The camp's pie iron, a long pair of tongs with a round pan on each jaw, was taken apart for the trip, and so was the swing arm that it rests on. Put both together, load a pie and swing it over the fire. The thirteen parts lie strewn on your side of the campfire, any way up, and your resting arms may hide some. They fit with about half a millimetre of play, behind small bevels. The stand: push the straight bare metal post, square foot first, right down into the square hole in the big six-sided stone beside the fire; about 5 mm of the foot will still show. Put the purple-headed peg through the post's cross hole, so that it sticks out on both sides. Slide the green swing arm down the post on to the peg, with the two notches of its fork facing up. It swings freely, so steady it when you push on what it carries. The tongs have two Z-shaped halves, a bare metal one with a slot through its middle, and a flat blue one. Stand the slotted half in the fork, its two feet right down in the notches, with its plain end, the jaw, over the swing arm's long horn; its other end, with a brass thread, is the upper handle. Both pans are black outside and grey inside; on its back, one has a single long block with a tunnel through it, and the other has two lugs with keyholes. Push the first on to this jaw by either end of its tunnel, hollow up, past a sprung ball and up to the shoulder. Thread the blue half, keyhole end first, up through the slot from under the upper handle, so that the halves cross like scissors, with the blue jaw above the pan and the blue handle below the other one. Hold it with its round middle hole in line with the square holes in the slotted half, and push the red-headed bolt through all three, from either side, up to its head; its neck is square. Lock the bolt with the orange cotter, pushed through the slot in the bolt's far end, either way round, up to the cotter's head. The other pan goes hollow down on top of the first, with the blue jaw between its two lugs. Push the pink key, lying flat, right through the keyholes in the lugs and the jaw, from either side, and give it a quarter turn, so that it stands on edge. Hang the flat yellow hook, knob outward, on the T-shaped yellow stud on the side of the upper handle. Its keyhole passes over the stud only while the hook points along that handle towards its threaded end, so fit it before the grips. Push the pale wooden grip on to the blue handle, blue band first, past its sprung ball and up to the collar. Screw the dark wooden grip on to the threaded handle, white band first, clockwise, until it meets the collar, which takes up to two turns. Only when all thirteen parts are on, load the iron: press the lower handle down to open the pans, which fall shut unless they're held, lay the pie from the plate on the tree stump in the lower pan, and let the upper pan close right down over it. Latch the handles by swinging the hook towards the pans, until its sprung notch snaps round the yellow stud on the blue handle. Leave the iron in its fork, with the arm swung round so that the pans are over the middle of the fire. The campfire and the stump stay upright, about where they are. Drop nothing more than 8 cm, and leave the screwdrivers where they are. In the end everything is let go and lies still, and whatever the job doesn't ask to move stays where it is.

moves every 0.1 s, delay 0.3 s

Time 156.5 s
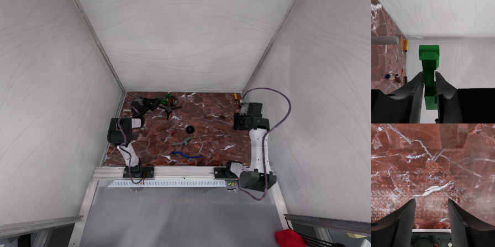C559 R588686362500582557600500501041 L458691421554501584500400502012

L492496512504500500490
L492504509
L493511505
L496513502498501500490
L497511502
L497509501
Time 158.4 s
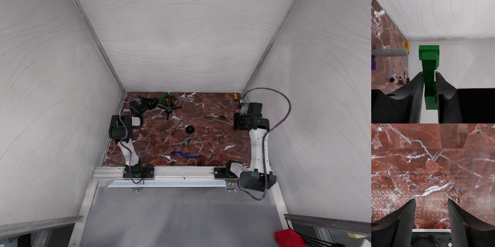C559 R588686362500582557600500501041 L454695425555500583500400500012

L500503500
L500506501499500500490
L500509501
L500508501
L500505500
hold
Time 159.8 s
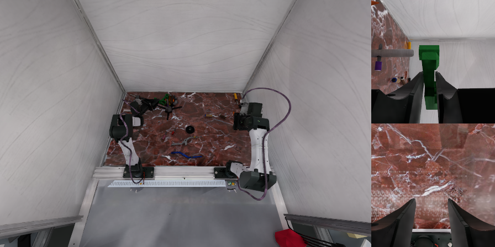C559 R588686362500582557600500501041 L454697425555500583499400501012

L500508499499501499490
L500511499
L500511499
L500509499
L499509499498500500490
L498510498498499500490
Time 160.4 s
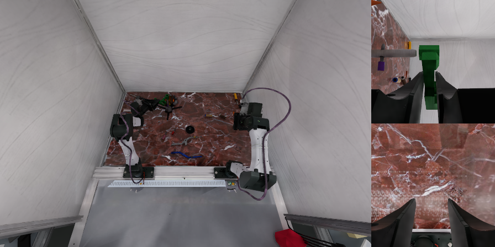C559 R588686362500582557600500501041 L454699426556500583499400501012

L498512498497498500490
L497515497497498500490
L497518497496497500490
L497519496495497500490
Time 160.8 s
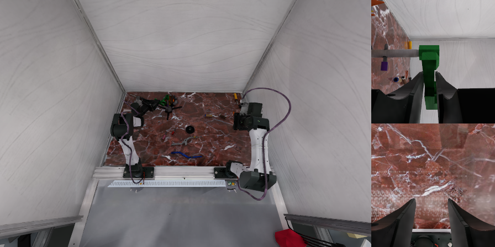C559 R588686362500582557600500501041 L454700426556500583499400501012

L499521496495497500490
L501523496494498500490
L503525496494498500490
L504525496493498500490
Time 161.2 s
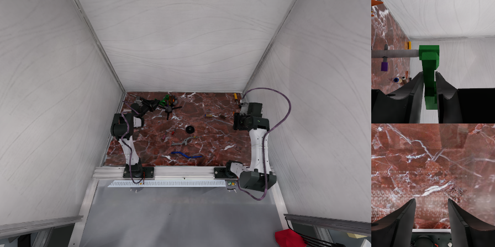C559 R588686362500582557600500501041 L454700425556498583499400499012

L504528496493498500490
L503530497492498500490
L502531497492498501490
L502533497491498501490
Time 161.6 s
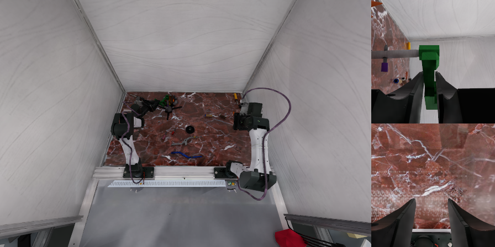C559 R588686362500582557600500501041 L454700425556496583498400497012

L502536497490498501490
L500500500500500500490
hold
hold
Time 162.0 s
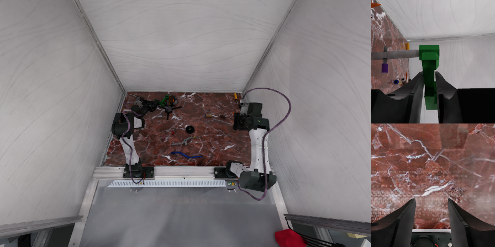C559 R588686362500582557600500501041 L454700425555494583498400494012

L502502500
L502493501
L502485501
L502483501498500501490
L502482500498500503490
L502479500497500502490
